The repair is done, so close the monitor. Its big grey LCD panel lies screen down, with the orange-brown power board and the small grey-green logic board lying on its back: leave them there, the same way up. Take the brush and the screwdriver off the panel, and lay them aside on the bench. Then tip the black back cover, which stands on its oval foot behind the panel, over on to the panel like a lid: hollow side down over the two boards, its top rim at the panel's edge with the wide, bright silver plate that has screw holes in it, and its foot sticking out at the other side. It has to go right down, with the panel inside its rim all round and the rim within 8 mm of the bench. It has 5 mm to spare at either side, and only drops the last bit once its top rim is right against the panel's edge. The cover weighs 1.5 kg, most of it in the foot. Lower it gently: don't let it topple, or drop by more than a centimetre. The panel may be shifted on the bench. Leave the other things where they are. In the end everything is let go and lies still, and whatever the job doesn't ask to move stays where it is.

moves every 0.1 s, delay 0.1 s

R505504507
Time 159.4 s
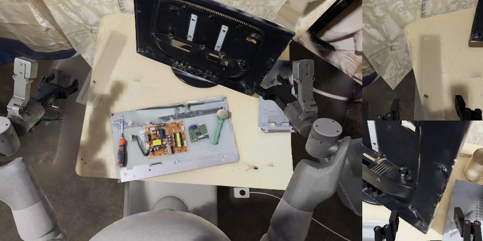C578 R572680323477559577596502527071e569672200 L412681323520559578597502474070e417673201

R509507515
R512509520
R513510522
R514511523
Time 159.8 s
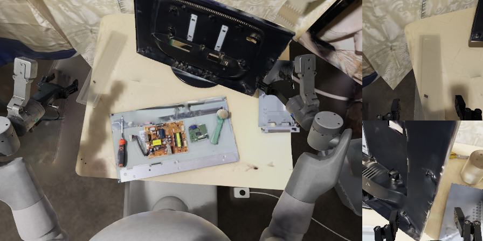C578 R575684329477559577596502527071e570671205 L412681323520559578597502474070e417673201

R513510522
R510507518
R507504515
R506502515
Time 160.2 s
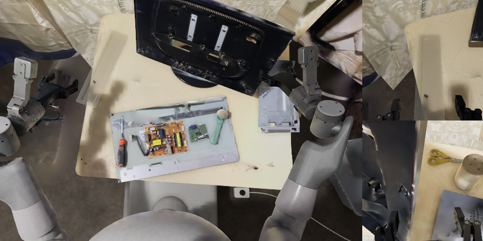C578 R580688336477559577596502527071e572670212 L412681323520559578597502474070e417673201

R507500516
R508500517
R509500517
R509500517
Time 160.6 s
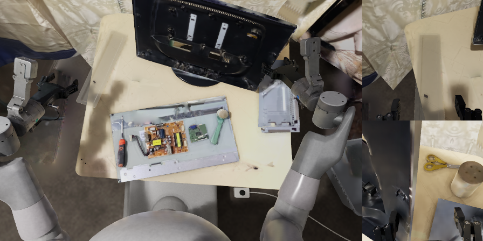C578 R582688343477559577596502527071e574669218 L412681323520559578597502474070e417673201

R508500517
R507500516
R506500515
R506500514
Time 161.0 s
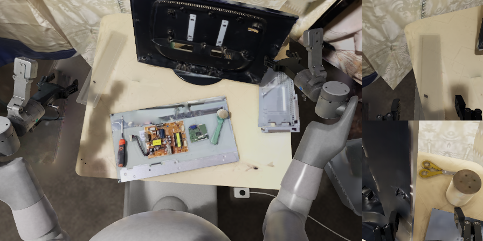C578 R584688348477559577596502527071e575667223 L412681323520559578597502474070e417673201

R505500514
R503501496
R501501478
R497504466
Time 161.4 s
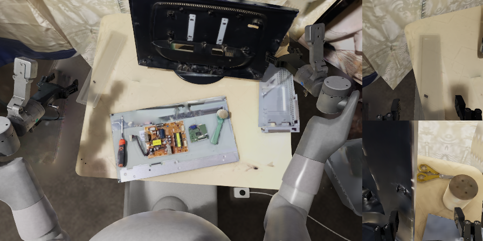C578 R586688350477559578596502527071e575667225 L412681323520559578597502474070e417673201

R492505464
R492506469
R491507470
R489508468
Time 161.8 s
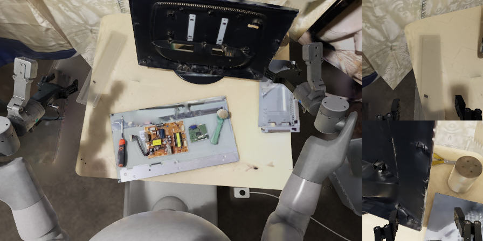C578 R584689339477559578596501527071e574670214 L412681323520559578597502474070e417673201

R489509470
R490508472
R490506474
R491506476
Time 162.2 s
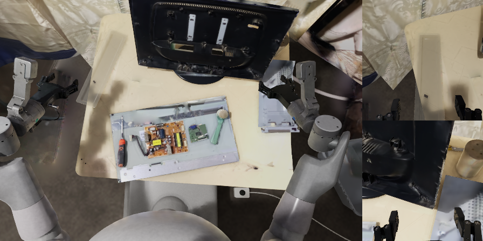C578 R579692326477559577596502527071e569672201 L412681323520559578597502474070e417673201

R494505481
R497503490
R497501492
R496500491
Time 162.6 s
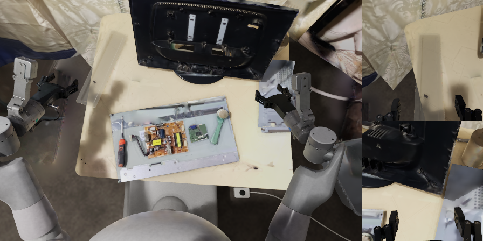C578 R577694320477559577596502527071e567672194 L412681323520559578597502474070e417673201

R497502490
R498502492
R498501493
R497501494
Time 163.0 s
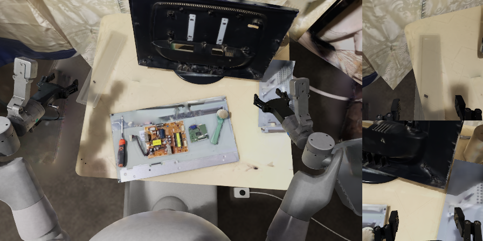C578 R576695316477559577596502527071e565671191 L412681323520559578597502474070e417673201

R497501494
R498501494
R499500496
hold
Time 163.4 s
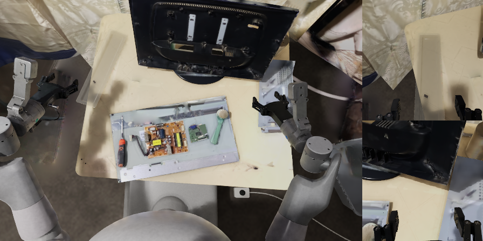C578 R575695314477559577596502527071e564671188 L412681323520559578597502474070e417673201

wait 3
L501500500e500500500
L503498502501500501500e499500500
L506497504502501501500e497499499
L510496505503502502500e495498498
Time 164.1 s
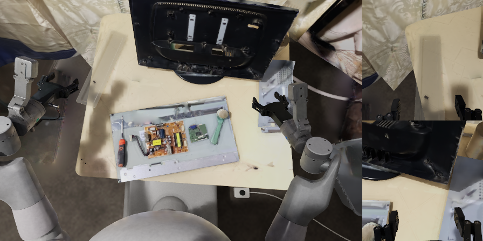C578 R575695314477559577596502527071e564671188 L412680323519558579597502474070e417673201

L512495507504502502500e493498498
L517493508504502502500e492497498
L519493507504502503500e491497498
L523493507505503502500e491496497
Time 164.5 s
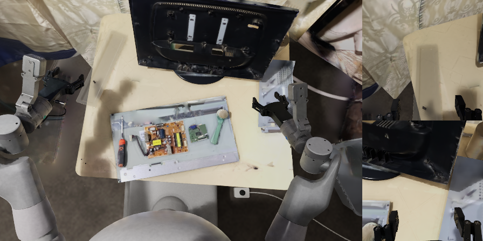C578 R575695314477559577596502527071e564671188 L418677326520554582596507472070e414672201

L525494506505503501500e490496496
L527495505505502501500e489495496
L529495503505502500500e488494496
L531498500504502499500e487494495
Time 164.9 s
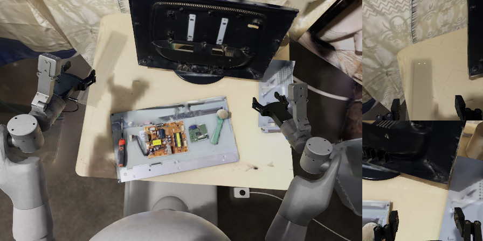C578 R575695314477559577596502527071e564671188 L428674329521548585595510471070e410670199

L530501497502500498500e487493496
L531505493501500497500e487493496
L530508490500499496500e487492495
L528513487497498496500e486492496
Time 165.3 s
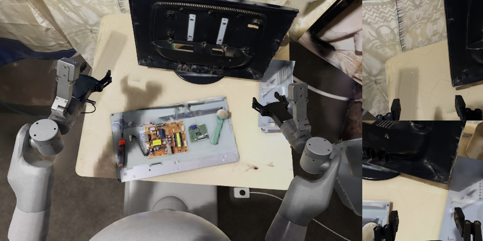C578 R575695314477559577596502527071e564671188 L440675328523544587596507472070e405668197

L525517483496498496500e486492496
L522521479494497496500e487491495
L520527474491496496500e487491496
L517529471490495496500e487491496
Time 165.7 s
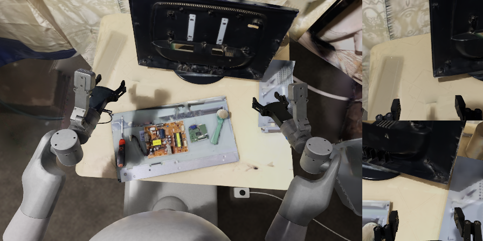C578 R575695314477559577596502527071e564671188 L449682321521548585597498477070e399664196

L513532467489495498500e488491496
L510535463487495499500e488491497
L507536460486494500500e489491497
L503535458485494501500e489491497
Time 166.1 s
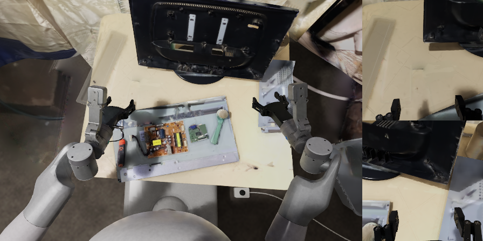C578 R575695314477559577596502527071e564671188 L453694309516560578599492486070e395661195

L502534456485495502500e490491497
L499531455486496503500e490491497
L497528455486496503500e491491497
L495525457486496503500e492492498
